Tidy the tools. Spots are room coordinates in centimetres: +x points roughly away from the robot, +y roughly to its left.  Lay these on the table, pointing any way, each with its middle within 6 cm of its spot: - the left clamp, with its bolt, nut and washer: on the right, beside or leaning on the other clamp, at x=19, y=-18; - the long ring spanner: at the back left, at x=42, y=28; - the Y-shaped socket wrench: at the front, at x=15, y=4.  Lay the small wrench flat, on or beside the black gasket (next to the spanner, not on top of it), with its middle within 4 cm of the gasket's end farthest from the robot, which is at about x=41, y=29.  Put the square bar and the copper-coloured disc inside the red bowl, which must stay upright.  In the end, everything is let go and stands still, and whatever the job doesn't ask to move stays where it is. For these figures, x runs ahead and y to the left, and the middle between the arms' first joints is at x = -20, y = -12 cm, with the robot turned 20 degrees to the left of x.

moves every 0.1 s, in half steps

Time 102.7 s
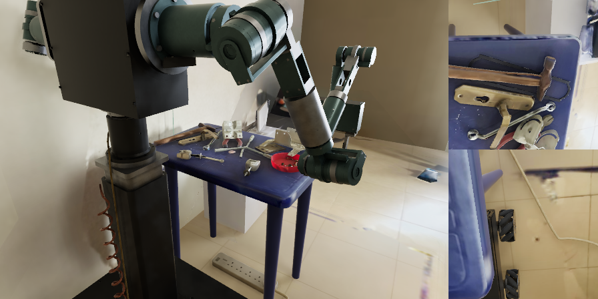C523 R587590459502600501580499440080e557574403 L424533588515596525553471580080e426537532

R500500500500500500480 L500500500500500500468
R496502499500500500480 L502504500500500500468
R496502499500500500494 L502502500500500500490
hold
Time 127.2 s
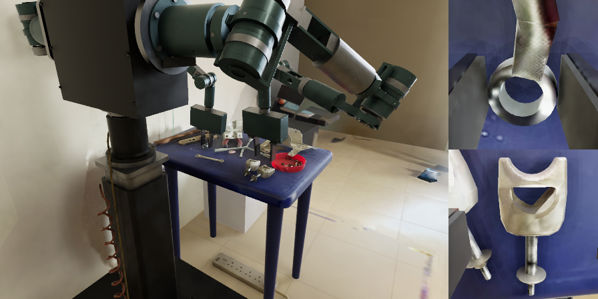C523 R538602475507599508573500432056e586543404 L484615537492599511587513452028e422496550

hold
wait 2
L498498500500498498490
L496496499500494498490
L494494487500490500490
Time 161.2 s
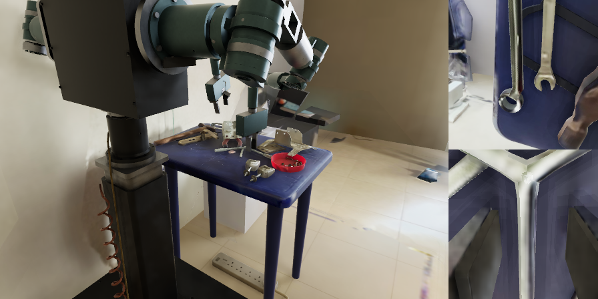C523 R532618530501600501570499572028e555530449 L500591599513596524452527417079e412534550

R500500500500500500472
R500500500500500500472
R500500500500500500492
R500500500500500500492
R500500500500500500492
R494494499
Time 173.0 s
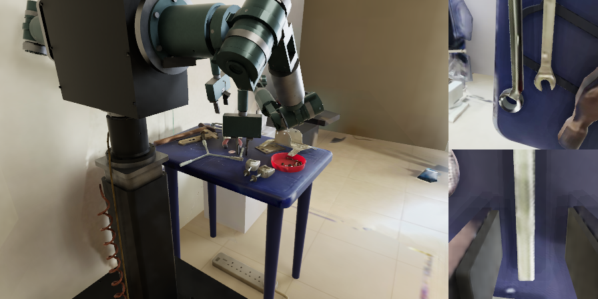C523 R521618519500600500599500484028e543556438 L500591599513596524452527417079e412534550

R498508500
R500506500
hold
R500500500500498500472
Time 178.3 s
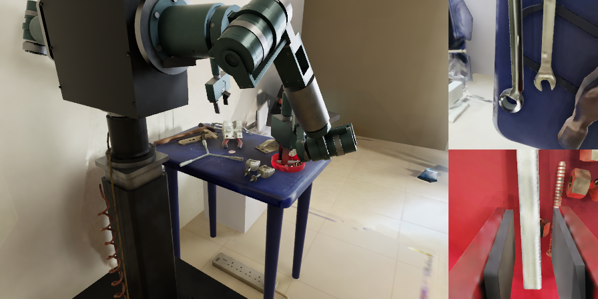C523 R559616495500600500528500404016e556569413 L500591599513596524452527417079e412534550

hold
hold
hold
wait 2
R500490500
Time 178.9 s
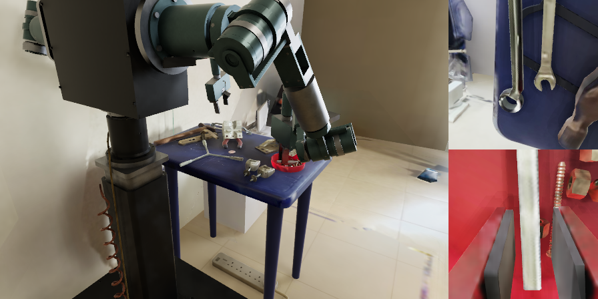C523 R559616494500600500528500404016e556569413 L500591599513596524452527417079e412534550

R500482500
R500476500
R500474500
R502472502
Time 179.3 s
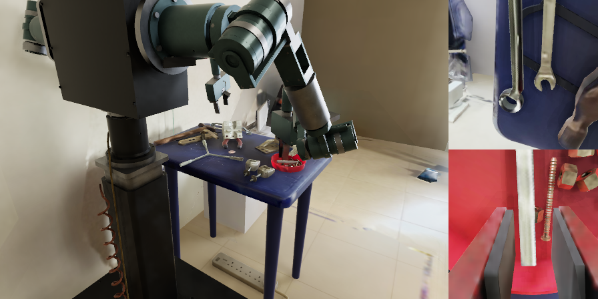C523 R559611494500600500529500404016e557568415 L500591599513596524452527417079e412534550

R502472502
R500472500500500500533
R500472500500500500533
R500474502502502500511
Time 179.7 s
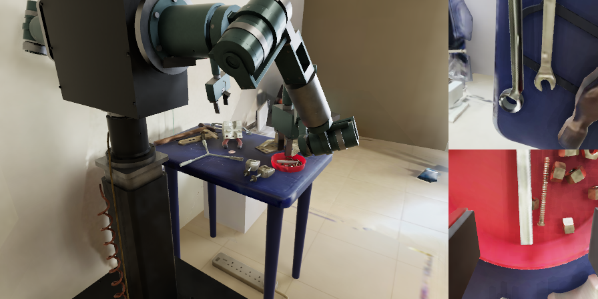C523 R559605494500600500529500404049e558566416 L500591599513596524452527417079e412534550

R500482502
R500486502
R500492500
hold
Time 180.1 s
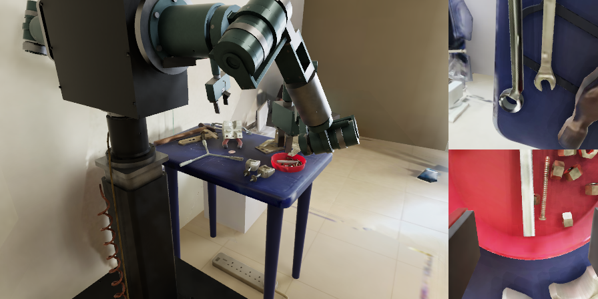C523 R559602494500600500528500404049e558565417 L500591599513596524452527417079e412534550

hold
hold
R491502511500502500500e495496509
R465508537500510502500e480492531
R428514566499520506500e461486556
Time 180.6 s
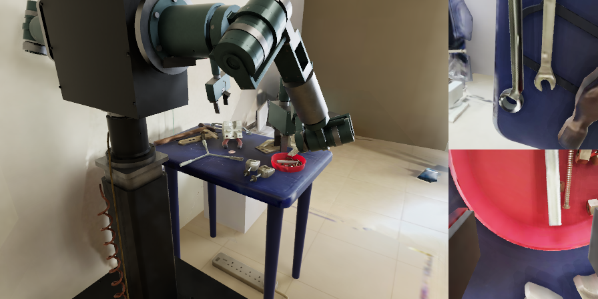C523 R553604500499600500522501402049e555564422 L500591599513596524452527417079e412534550

R398518586499524506500e445476574
R377516595499526504500e434468581
R367512592498528500500e428458582
R367506580500524498500e427454574
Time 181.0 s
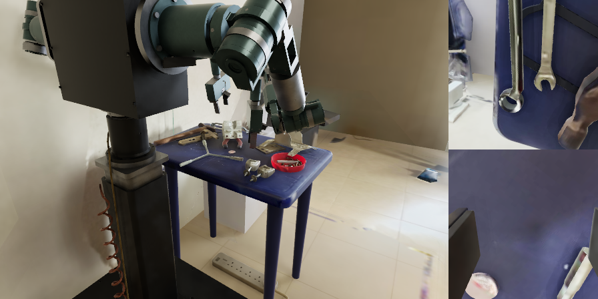C523 R527608519497600500500500400049e542557437 L500591599513596524452527417079e412534550

R383500564499520496500e433456561
R411498544499516494500e446462547
R447498525501508496500e467476527
R479498509e489492509
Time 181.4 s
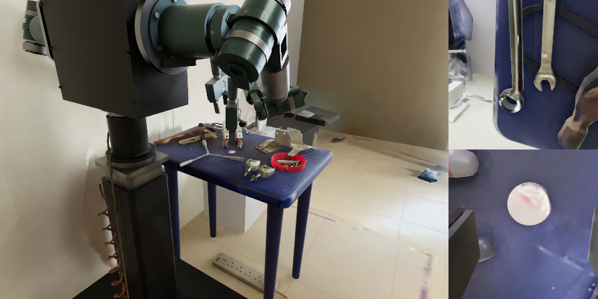C523 R511608528500600501490501400049e532551446 L500591599513596524452527417079e412534550

R496500501
hold
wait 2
R500510500
R500520500
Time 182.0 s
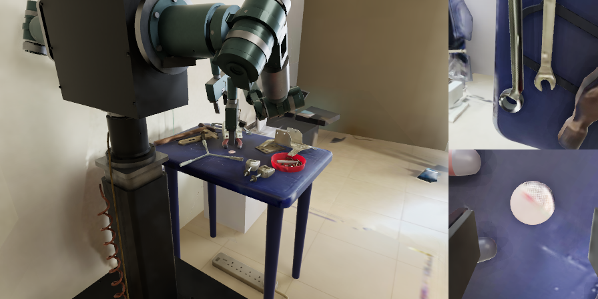C523 R511609528500600501490501401049e532551446 L500591599513596524452527417079e412534550

R498526498
R498528498
R500528498e510496501
R500526500e512494502
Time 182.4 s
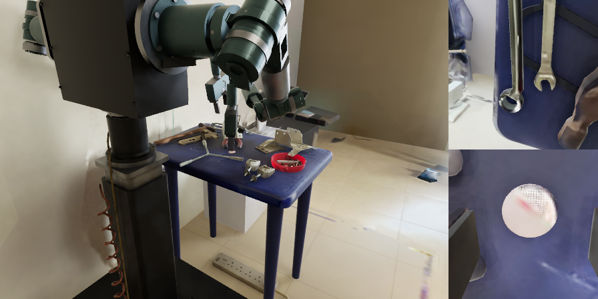C523 R511615528500600501490501401049e532552445 L500591599513596524452527417079e412534550

R504526499
R500528498
R500518498
R500510498
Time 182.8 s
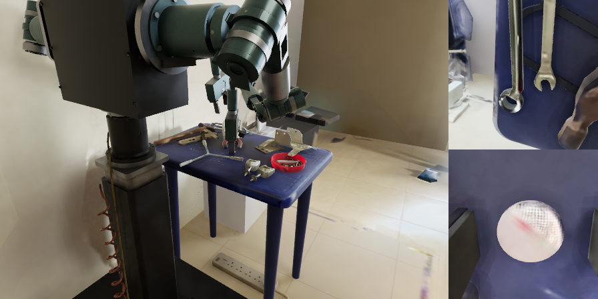C523 R511619528500600501489501401049e533552445 L500591599513596524452527417079e412534550

R500510500
R500506500e509492505
Re509490505
R502500500500502498460
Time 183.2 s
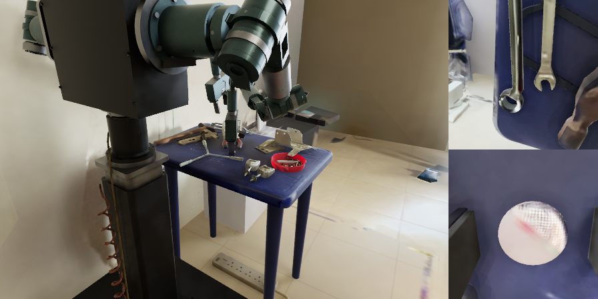C523 R511620528500600501490501400038e534551445 L500591599513596524452527417079e412534550

R500500500498502500460
R500502500500500500473
R500500498500500500473
R500500498500500500473
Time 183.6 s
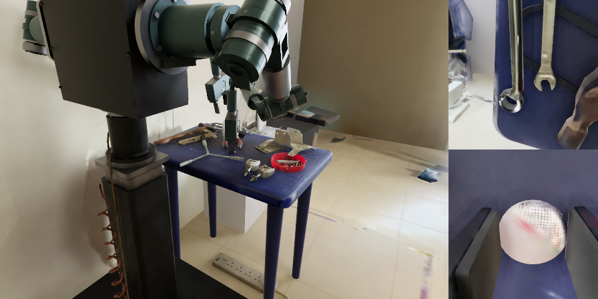C523 R511620528500600501490501401028e534551445 L500591599513596524452527417079e412534550

R500494500
R500486500
R500478500
R500472500
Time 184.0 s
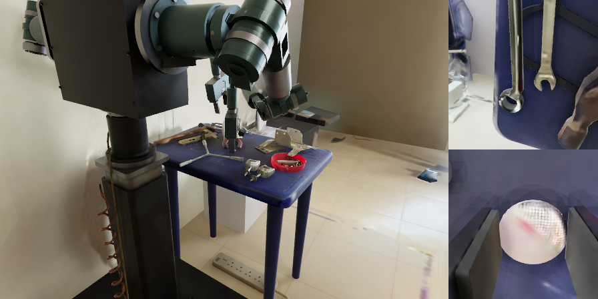C523 R511617528500600500490500401028e534550446 L500591599513596524452527417079e412534550

R500472502
R500480502
R500478500e517486506
R500474500e519482508
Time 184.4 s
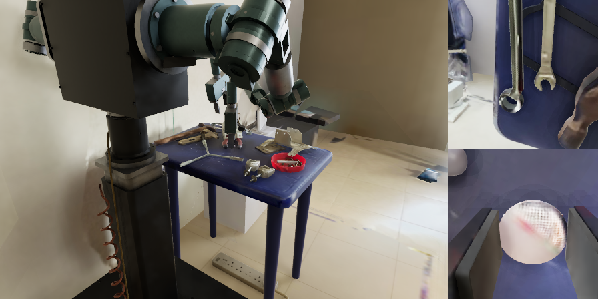C523 R511612528500600501490500401028e536548446 L500591599513596524452527417079e412534550

R504474501
R502482500
R500486500
R500492500
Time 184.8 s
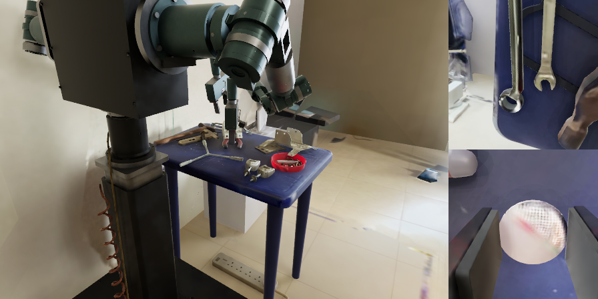C523 R511608528500600501490501401028e537547447 L500591599513596524452527417079e412534550

hold
hold
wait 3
R516500496500498500490e512502496
R558502484500492502490e544508480
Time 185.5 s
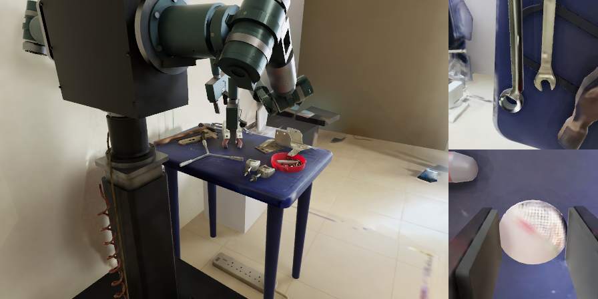C523 R514608527499600501491501400028e541547445 L500591599513596524452527417079e412534550

R608502466500484502490e583512457
R646498444502478500490e610512435
R660492425502474498490e622506417
R656488411500472498490e619498408
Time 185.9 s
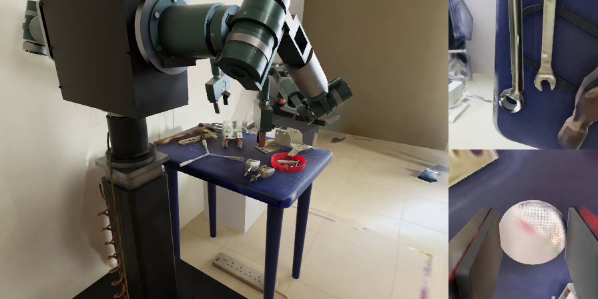C523 R543606514499600502510502401028e562549432 L500591599513596524452527417079e412534550

R633484410499474496490e601490410
R602484420497480496490e577488423
R562490448498486498490e546490452
R526498480e517496480
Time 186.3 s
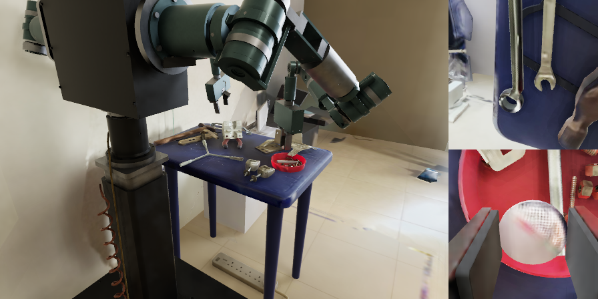C523 R561603500500600500524500403028e577547418 L500591599513596524452527417079e412534550

R506500497
hold
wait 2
R500510500
R500520500
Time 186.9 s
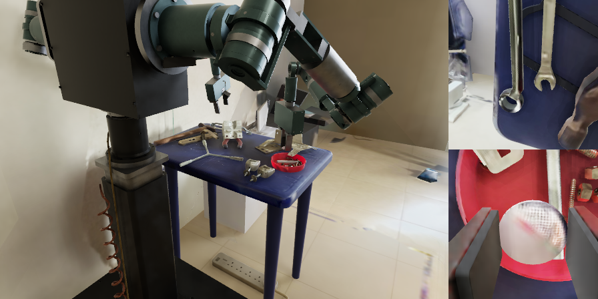C523 R561605500500600500524500403028e577548417 L500591599513596524452527417079e412534550

R500524498
R498526498
R498528500
R500524500
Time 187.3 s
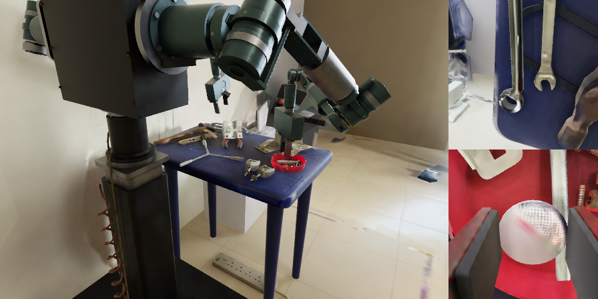C523 R561610500500600500524500403028e576549417 L500591599513596524452527417079e412534550

R500520498
R500522500
R500518500
R498510498
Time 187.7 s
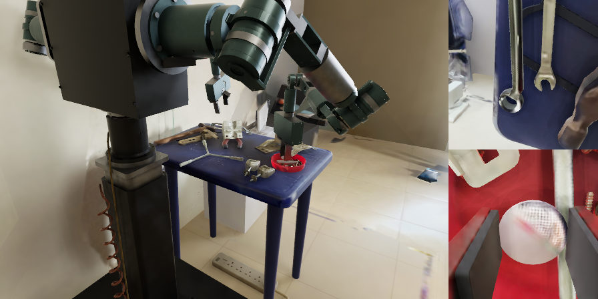C523 R561614500500600500524500403028e575551416 L500591599513596524452527417079e412534550

R500504500500500500514
R500500500500500500509
hold
hold
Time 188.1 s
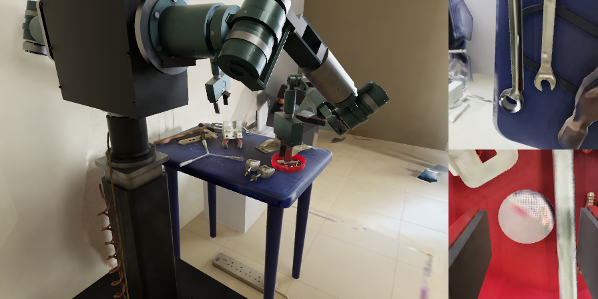C523 R561614500500600500524500403037e575551416 L500591599513596524452527417079e412534550

hold
hold
hold
R500492500
R500484500
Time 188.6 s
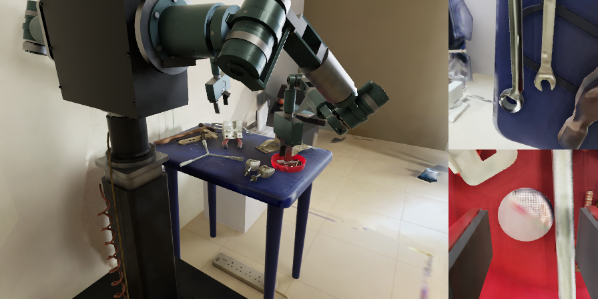C523 R561614499500600500525500403037e575551416 L500591599513596524452527417079e412534550

R500478502
R500474500
R500472500
R500472502
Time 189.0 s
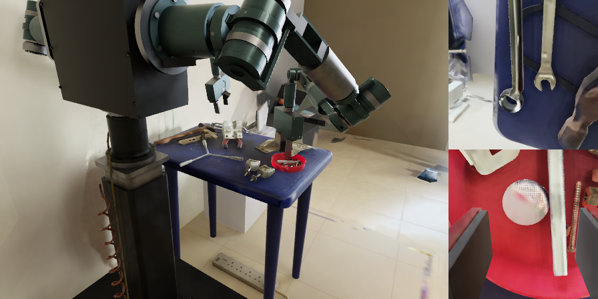C523 R561608499500600500525500403037e576549417 L500591599513596524452527417079e412534550

R502482502
R502484500500500500540
R500476500500500500540
R500472502500500500520
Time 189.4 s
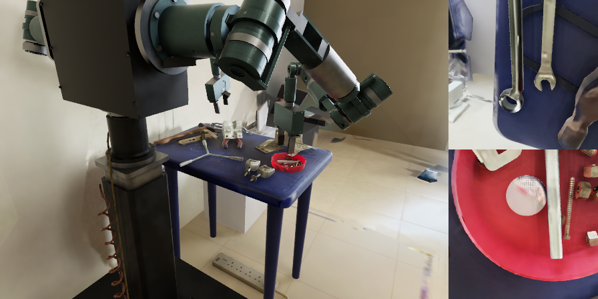C523 R561604499500600500525500403078e577547418 L500591599513596524452527417079e412534550

R500472502
R500480502
R500480500
R500474500
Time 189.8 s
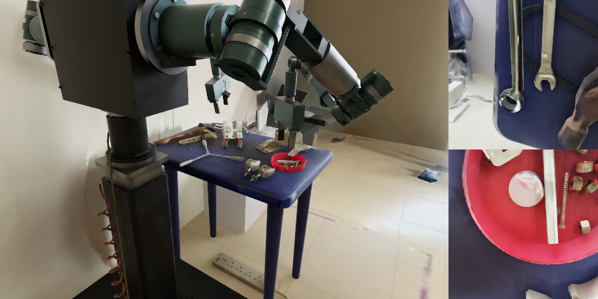C523 R561599499500600500525500403079e578545419 L500591599513596524452527417079e412534550

R500476502
R500482502
R500488500
R500494500
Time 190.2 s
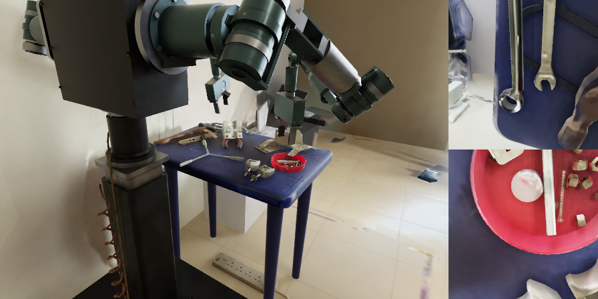C523 R561595500500600500525500403079e578544419 L500591599513596524452527417079e412534550

hold
hold
hold
hold
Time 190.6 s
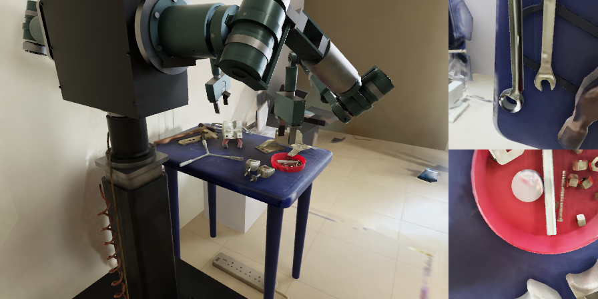C523 R561595500500600500525500403079e578544420 L500591599513596524452527417079e412534550

hold
hold
hold
hold
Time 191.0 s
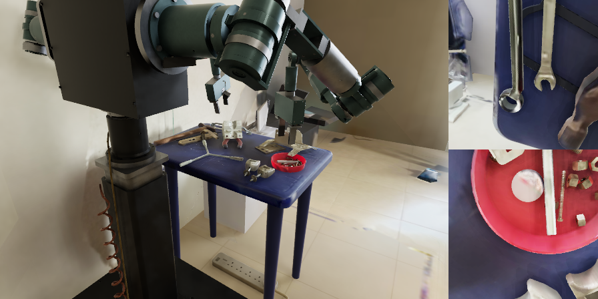C523 R561595500500600500525500403079e578544420 L500591599513596524452527417079e412534550

hold
hold
hold
hold
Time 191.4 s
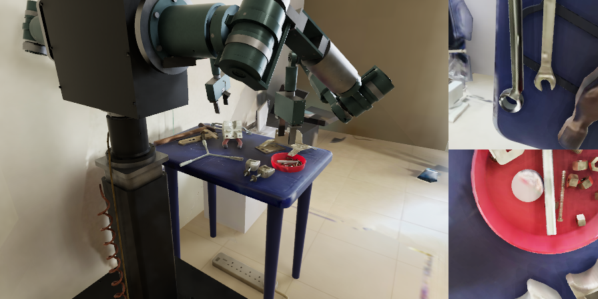C523 R561595500500600500525500403079e578544420 L500591599513596524452527417079e412534550

done
